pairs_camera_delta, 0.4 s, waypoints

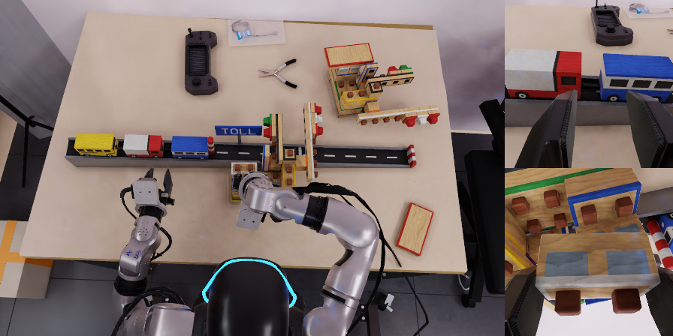R 3 28 863, -7 -16 99, -98 -20 -10, 63. L -223 11 891, 3 -82 57, 100 3 -1, 35. Camera 985, 0 -34 -94

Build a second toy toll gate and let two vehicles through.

R: position x=-15 y=-3 z=+13 rotation rx=+1.4 ry=+3.9 rz=-7.4 grip=-40 | L: rotation rx=-0.1 ry=+0.0 rz=+0.0 grip=+1
